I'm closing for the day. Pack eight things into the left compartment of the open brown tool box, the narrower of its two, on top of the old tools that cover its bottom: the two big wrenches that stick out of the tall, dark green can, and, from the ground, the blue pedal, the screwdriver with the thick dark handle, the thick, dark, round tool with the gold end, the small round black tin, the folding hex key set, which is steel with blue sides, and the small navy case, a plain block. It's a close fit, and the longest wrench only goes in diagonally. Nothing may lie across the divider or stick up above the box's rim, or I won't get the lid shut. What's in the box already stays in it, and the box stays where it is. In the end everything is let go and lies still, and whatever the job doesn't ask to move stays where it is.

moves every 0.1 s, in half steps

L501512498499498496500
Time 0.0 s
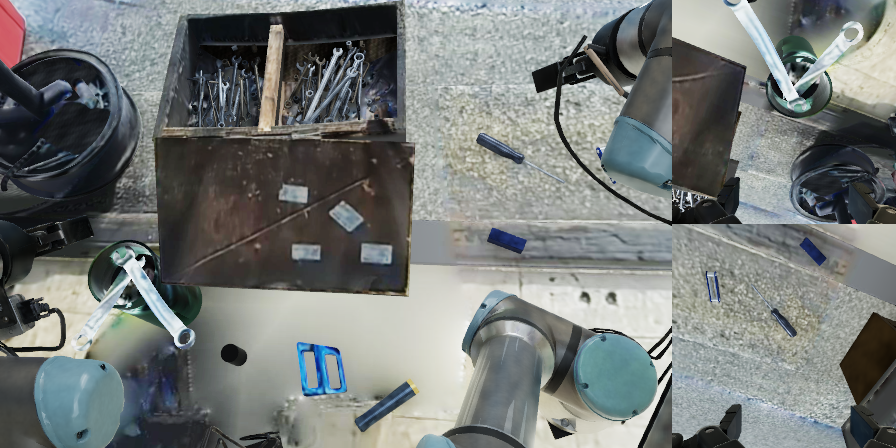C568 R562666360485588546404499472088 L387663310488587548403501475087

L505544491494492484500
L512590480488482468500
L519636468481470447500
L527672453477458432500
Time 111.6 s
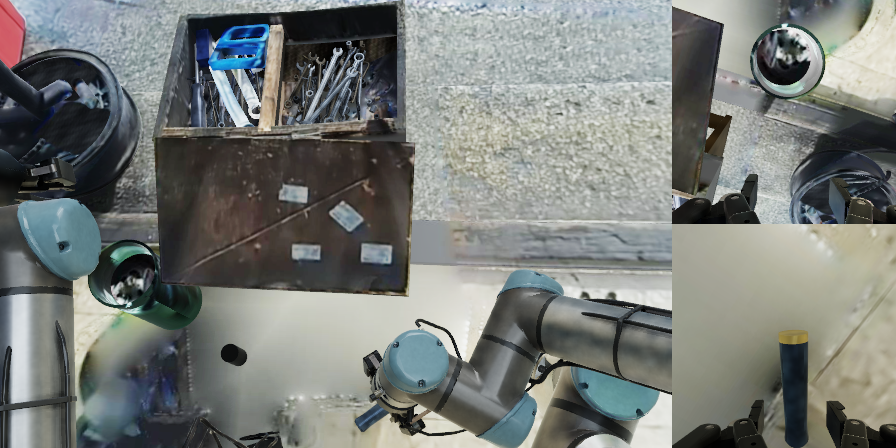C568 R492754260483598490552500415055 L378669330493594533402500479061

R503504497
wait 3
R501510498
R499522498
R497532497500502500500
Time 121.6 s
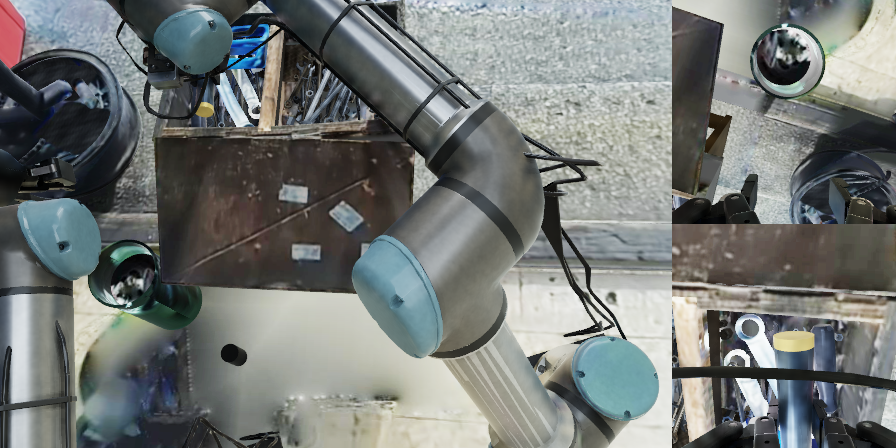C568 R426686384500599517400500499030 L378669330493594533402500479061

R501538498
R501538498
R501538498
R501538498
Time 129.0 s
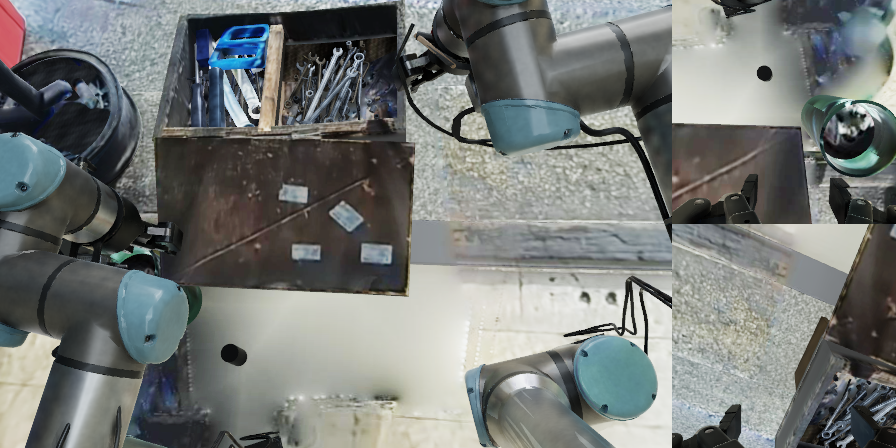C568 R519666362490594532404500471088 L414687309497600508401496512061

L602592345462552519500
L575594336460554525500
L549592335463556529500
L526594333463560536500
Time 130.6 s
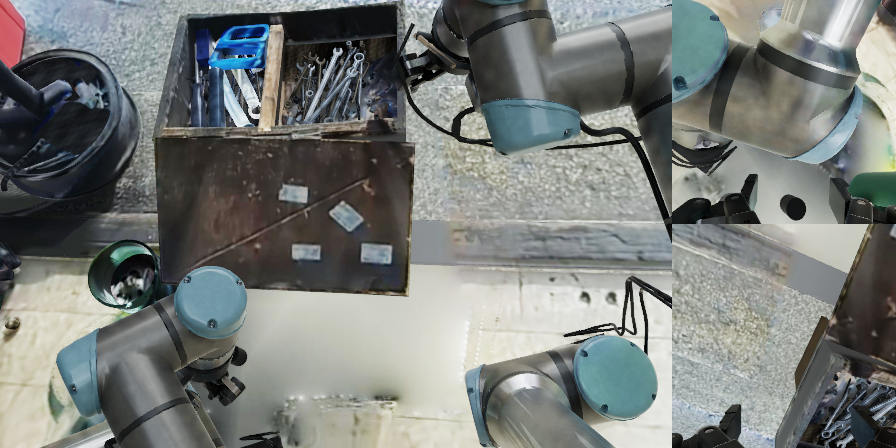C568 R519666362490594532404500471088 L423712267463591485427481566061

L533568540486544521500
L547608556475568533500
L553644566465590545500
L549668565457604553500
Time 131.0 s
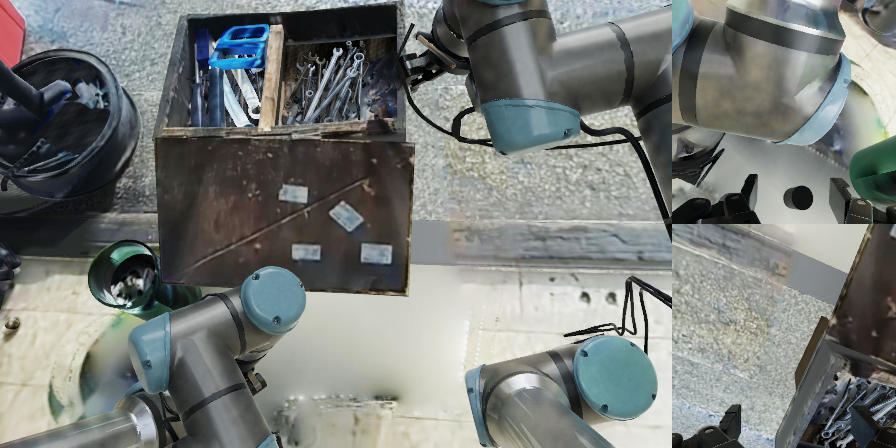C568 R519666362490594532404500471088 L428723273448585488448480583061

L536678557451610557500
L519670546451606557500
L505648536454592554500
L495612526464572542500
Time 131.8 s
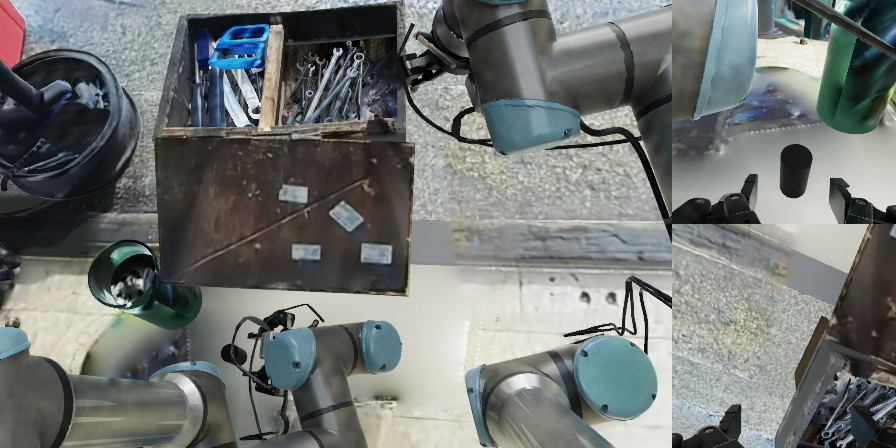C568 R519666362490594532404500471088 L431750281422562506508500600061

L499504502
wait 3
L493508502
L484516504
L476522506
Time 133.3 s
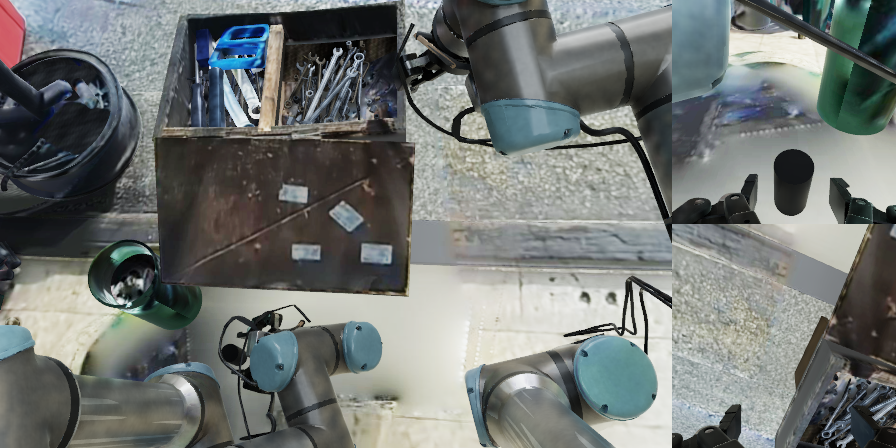C568 R519666362490594532404500471088 L423758283422562507509500600061

L479516501
L481514501
L481514501
L485512500500500500460
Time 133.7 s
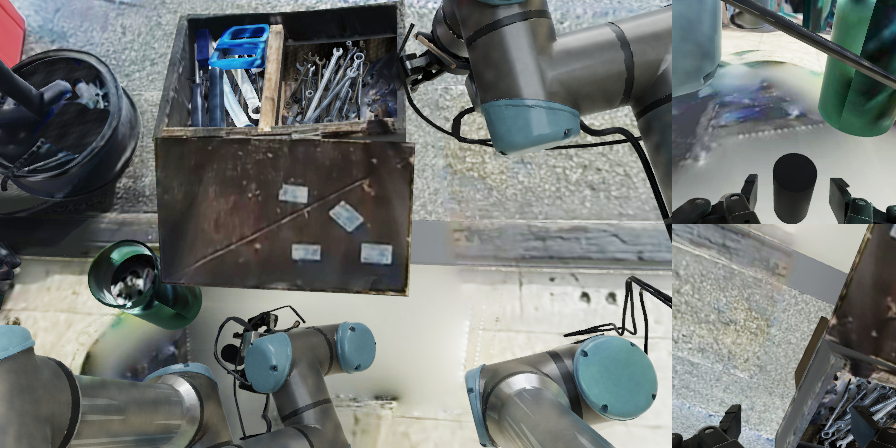C568 R519666362490594532404500471088 L420760283422562507509500600061

L487510501500500500460
L492506500500500500460
L496504501
L498502501499500502460
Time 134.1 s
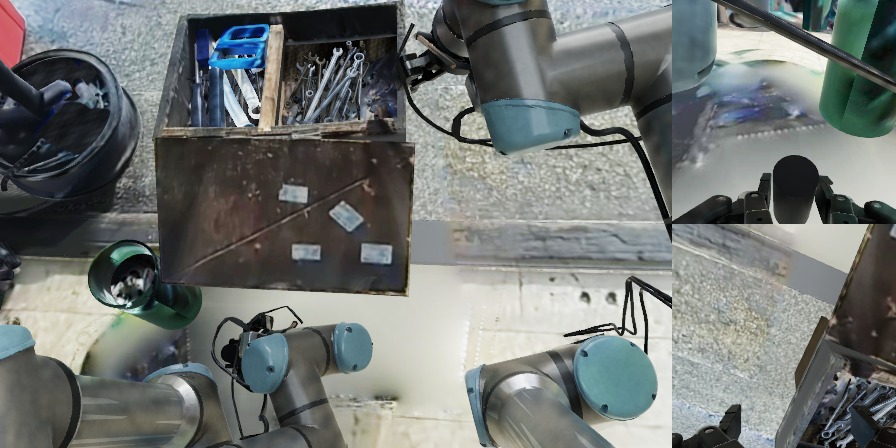C568 R519666362490594532404500471088 L419760283422562507509500600037

L498500499499500502460
L500500500500500500466
L500498500500500500466
L500492500500500500466
L500484500
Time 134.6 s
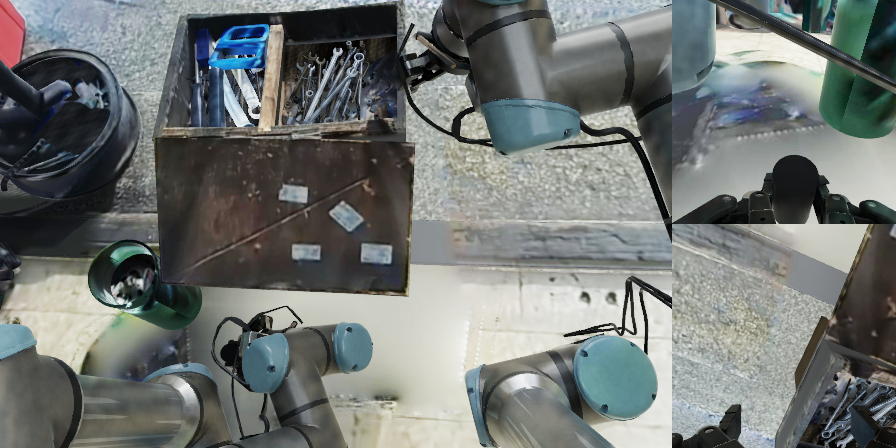C568 R519666362490594532404500471088 L419760283421561507509500600034

L500476500
L502470501
L502468501
L502466501
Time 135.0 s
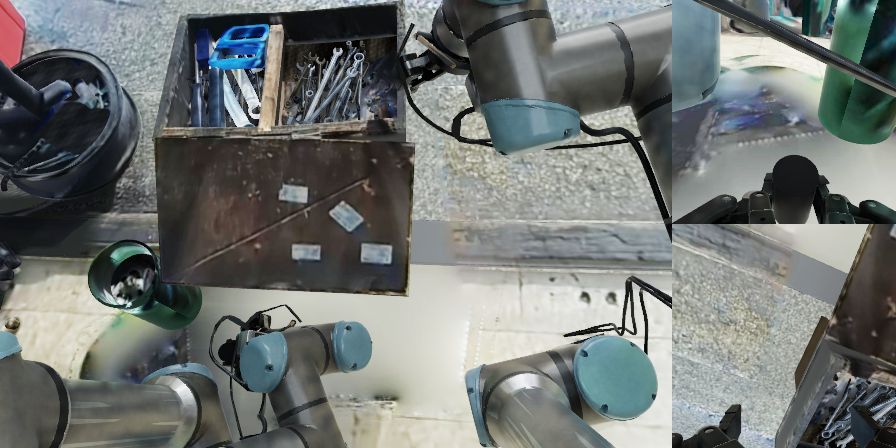C568 R519666362490594532404500471088 L419757283421561507509500600034

L502474501
L500482500
L500490500
L500494500
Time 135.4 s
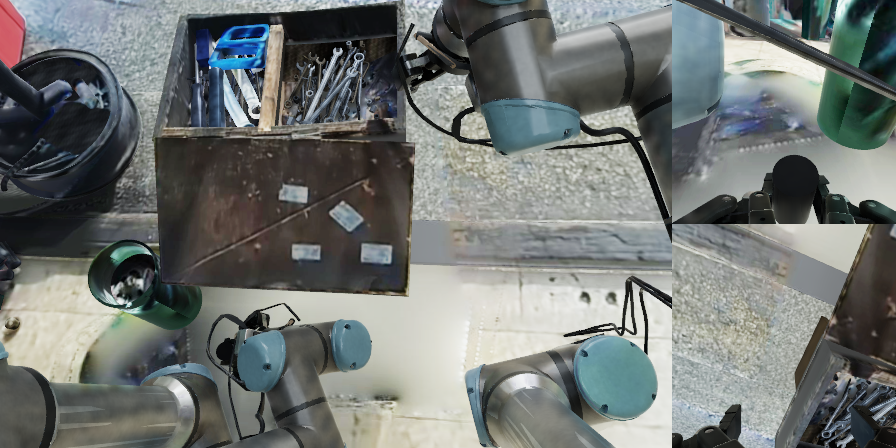C568 R519666362490594532404500471088 L419755283421561507509500600034

hold
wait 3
L512494501503500497490
L538478506513498489490
L577450508525494476490
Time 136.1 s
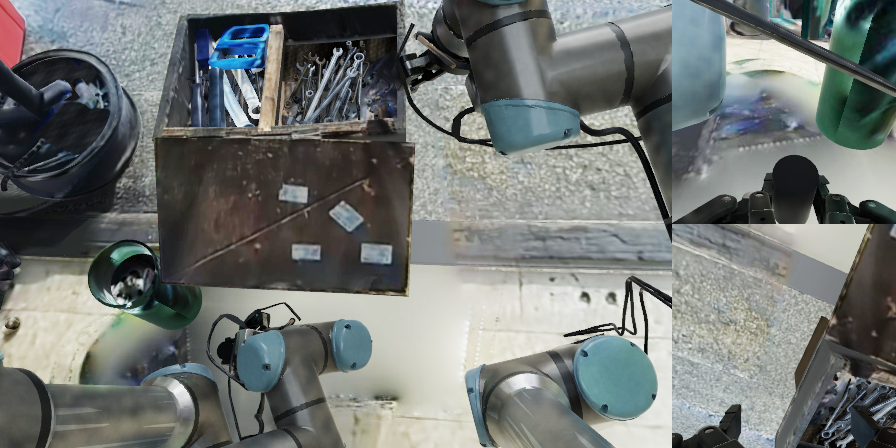C568 R519666362490594532404500471088 L421753283422562508509498600034

L618416507538490458490
L648378498549484443490
L662340483553478427490
L656308467551472416490
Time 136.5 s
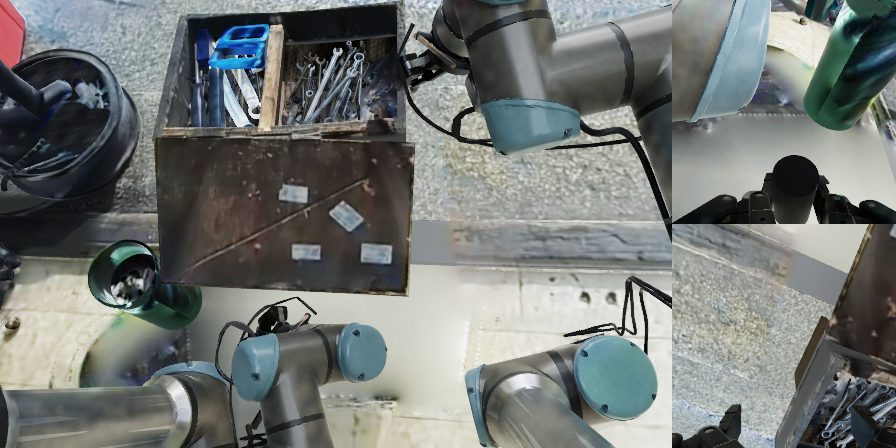C568 R519666362490594532404500471088 L437740284437575517501478598034

L634286449547468409490
L598278437538464407490
L557286433527464408490
L522310435517466415490
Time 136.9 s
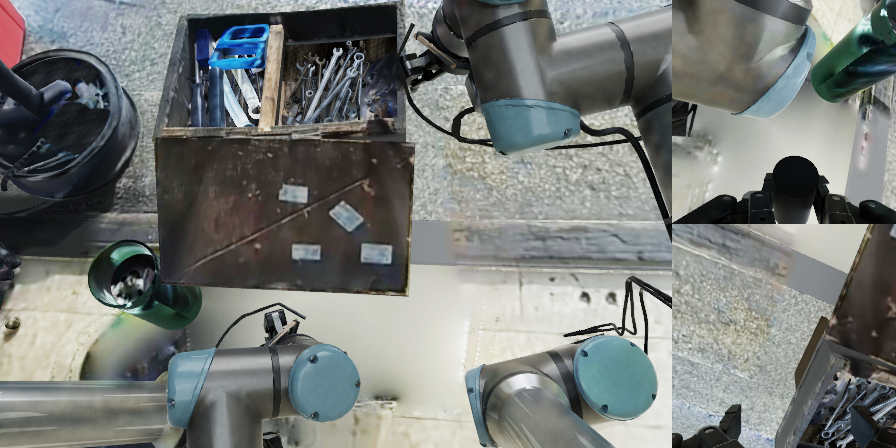C568 R519666362490594532404500471088 L451714277466590525476465591034

L496344445507472427490
L484386458502480447490
L484428473499486465490
L488460484499492481490
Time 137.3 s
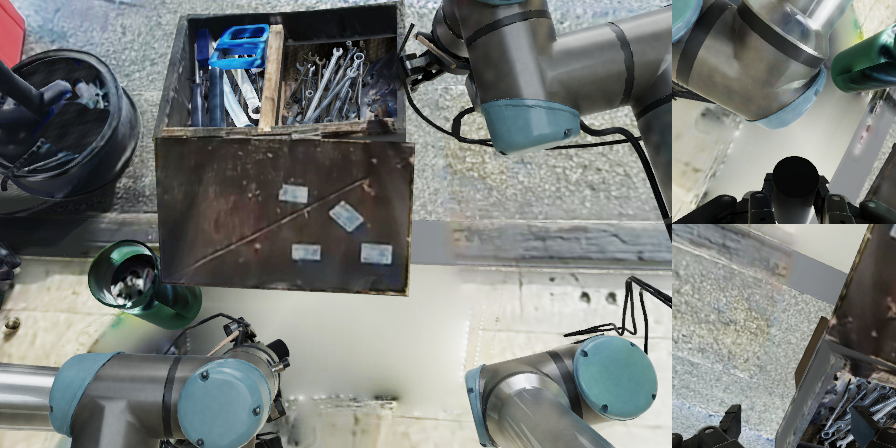C568 R519666362490594532404500471088 L450699272487596525460471587034

L494480492499496489490
L497490495
L499496498
hold
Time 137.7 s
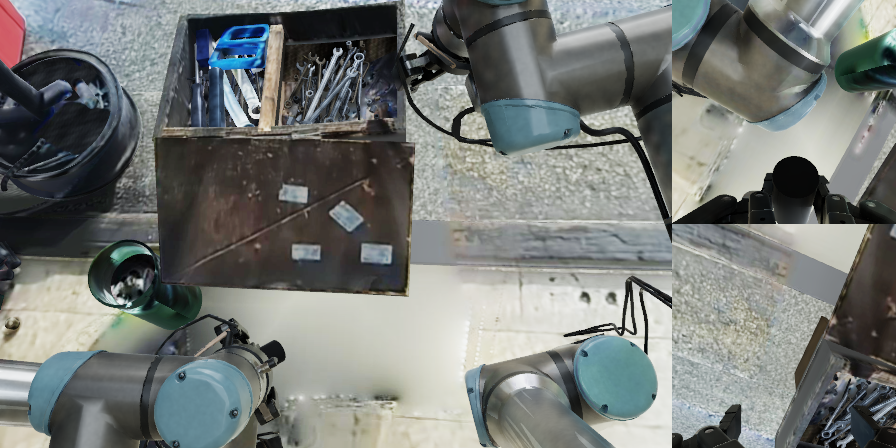C568 R519666362490594532404500471088 L450697271489596525458473586034

hold
L504498499
L515492500497494497490
L531484502496488493490
L551476510493478488490
L573466522491470481490
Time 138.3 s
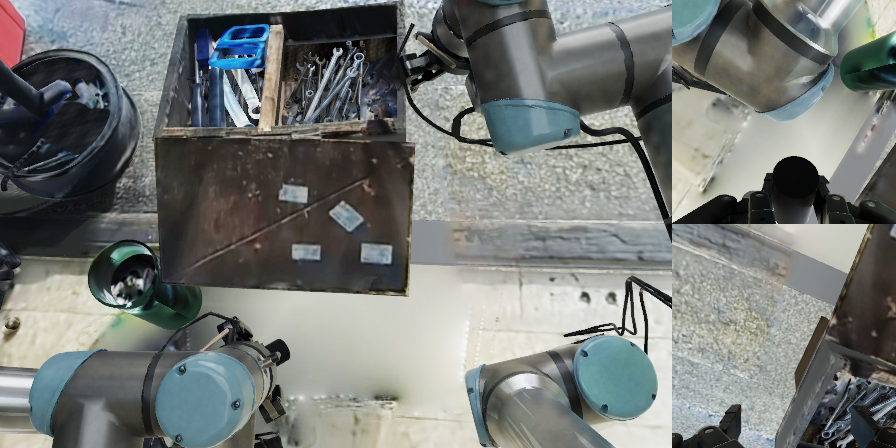C568 R519666362490594532404500471088 L453695271491597523453476585034

L595458540488462474490
L610450567490456466490
L623446604492450461490
L625444645495446457490
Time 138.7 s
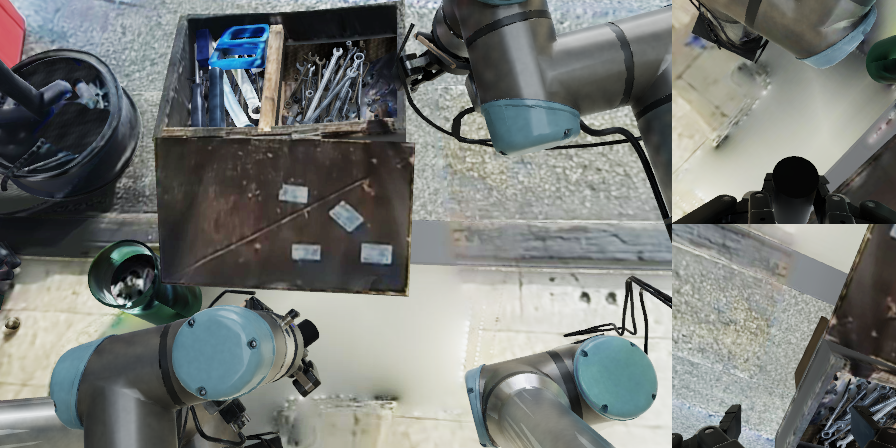C568 R519666362490594532404500471088 L465690278500598518436486576034

L618444691498442454490
L598448738505440452490
L567462696506454462490
L540466728510454461490
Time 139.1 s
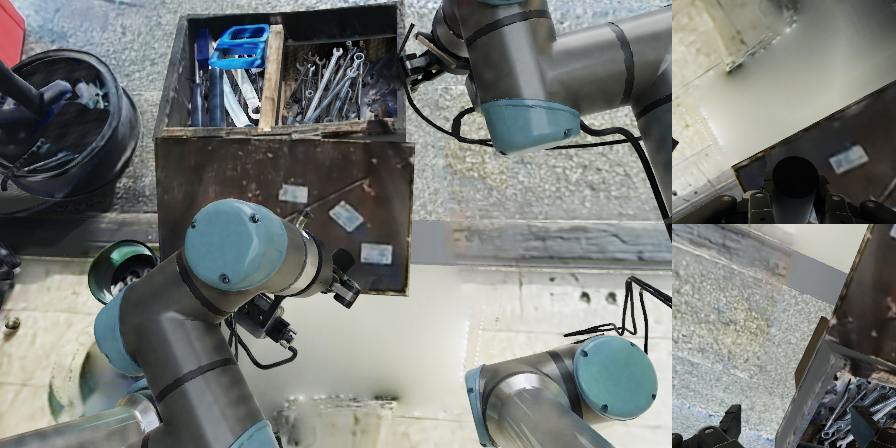C568 R519666362490594532404500471088 L477684299513597519420499561034

L506470756514454462490
L496478708512464470490
L464482741517460469490
L428486760522458471490
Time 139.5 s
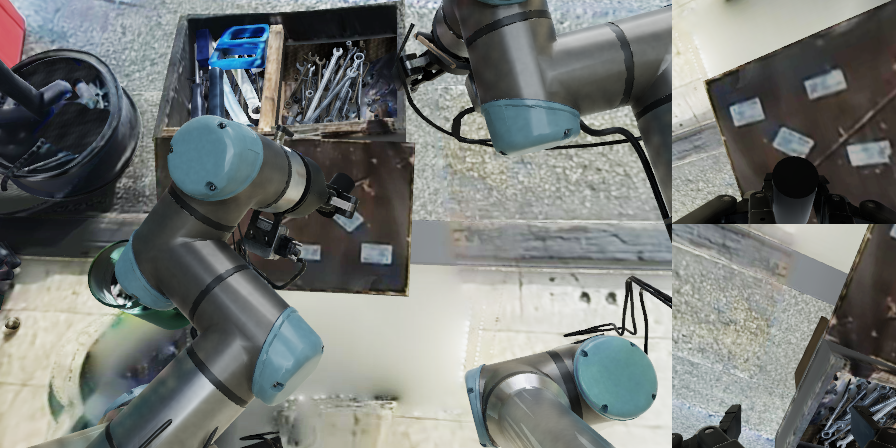C568 R519666362490594532404500471088 L478680329524593528411509544034

L433490710518466478490
L399494728523464477490
L370498730524462480490
L389500681521470485490
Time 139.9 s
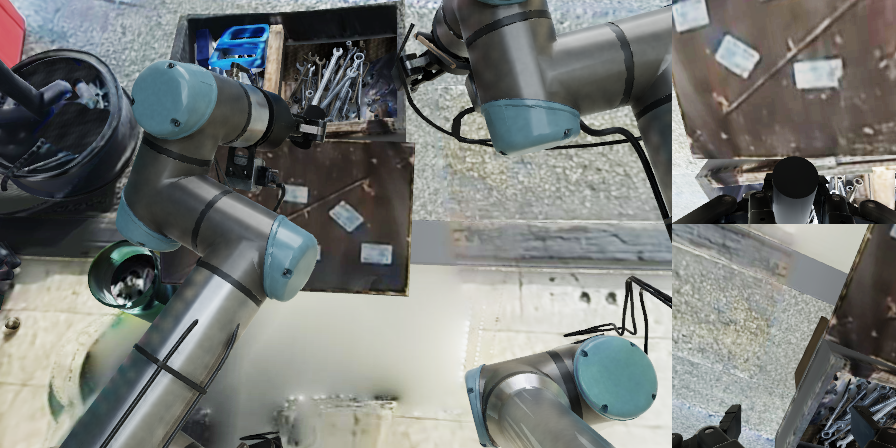C568 R519666362490594532404500471088 L468679357527587541406515531034

L366504683523470485490
L354506672522472487490
L345508661522472487490
L352510641521476491490
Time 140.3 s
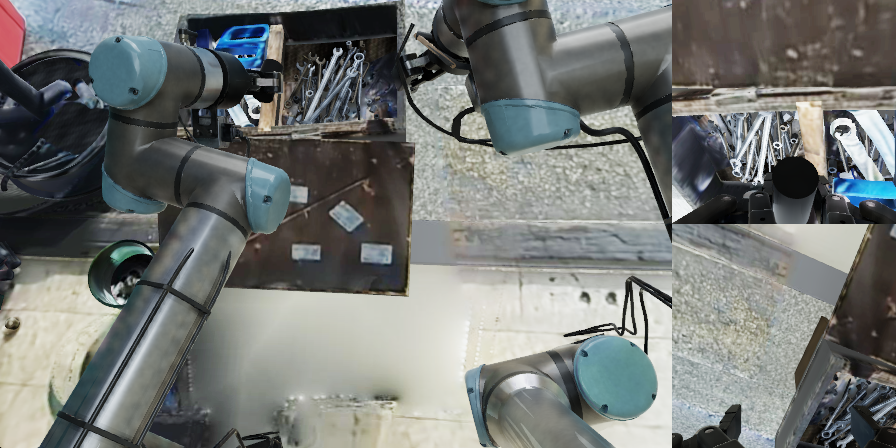C568 R519666362490594532404500471088 L451679378526581552404518521034

L381510605516482494490
L420508567511488497490
L452506539507492498490
L476504520
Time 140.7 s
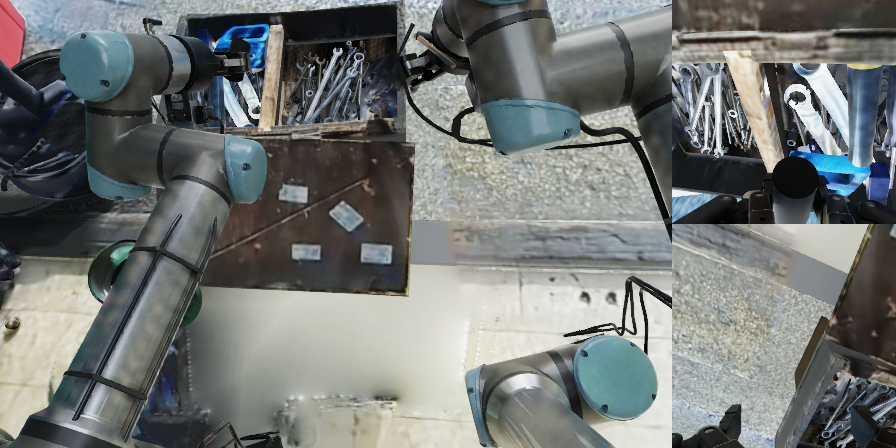C568 R519666362490594532404500471088 L440680387525578558403519516034

L489502511
L495502505
L497502503
hold
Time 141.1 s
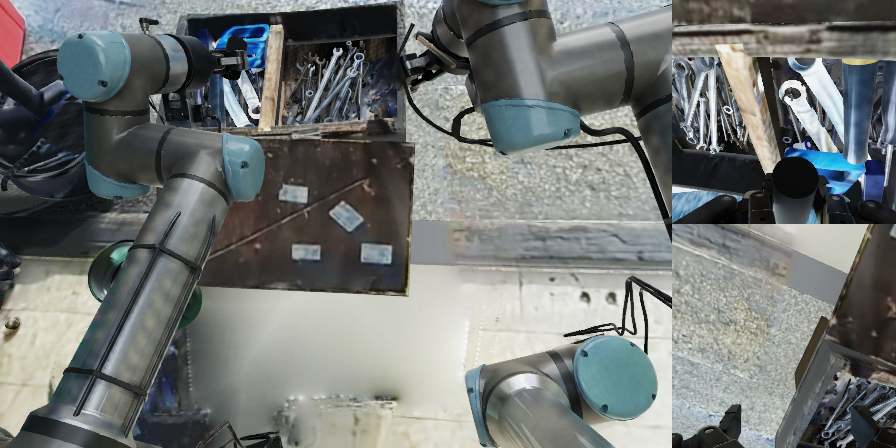C568 R519666362490594532404500471088 L439680388524577559403519515034

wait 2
L499514502
L499524502
L499534502
L498542499
L498544499
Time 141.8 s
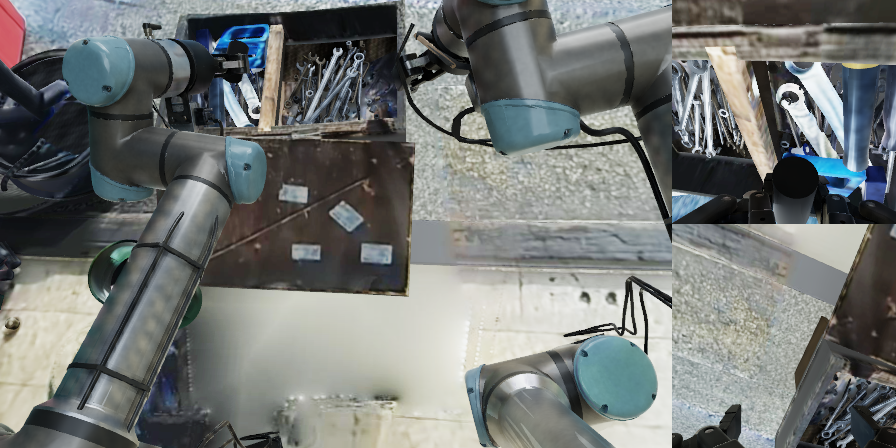C568 R519666362490594532404500471088 L438683389524577559403519515034

L498546499
L501548498
L501548498
L501546498
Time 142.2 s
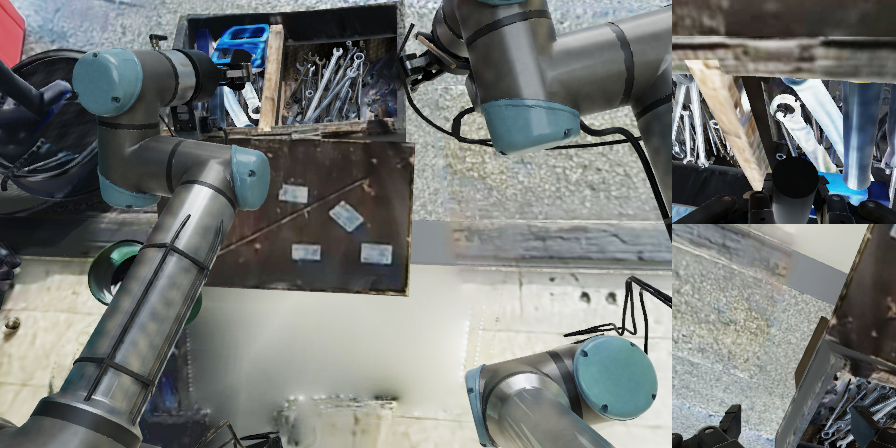C568 R519666362490594532404500471088 L438689389524577559403519515034

L501542498
L501536498
L501532498
L500528500
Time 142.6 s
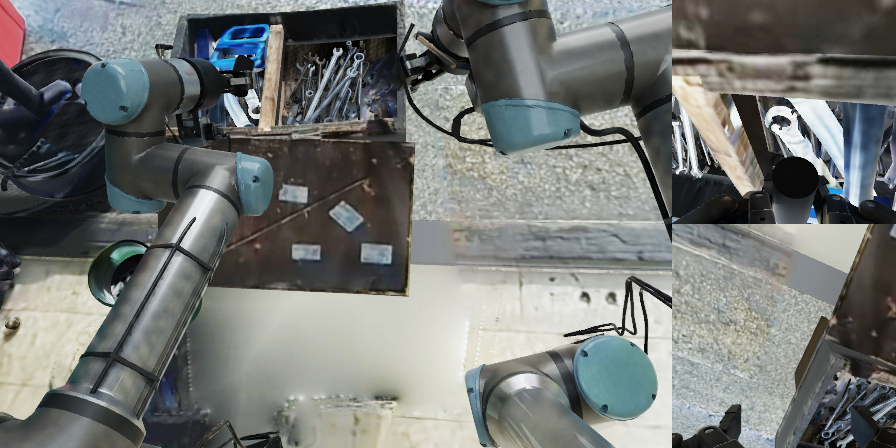C568 R519666362490594532404500471088 L438693389524577559403519515034

L500526500
L500526500
L501526498
L501520498
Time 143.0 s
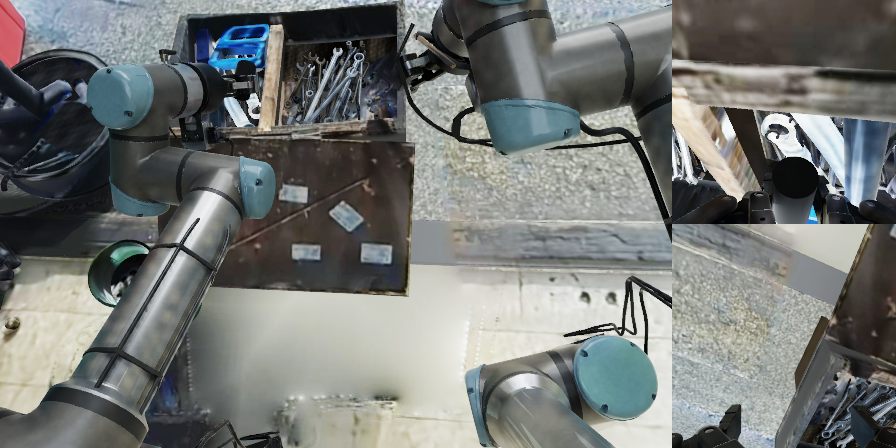C568 R519666362490594532404500471088 L438696389524577559403519515034

L501516498
L501510498500502500514
L501508498500502500508
L501506498500502500508
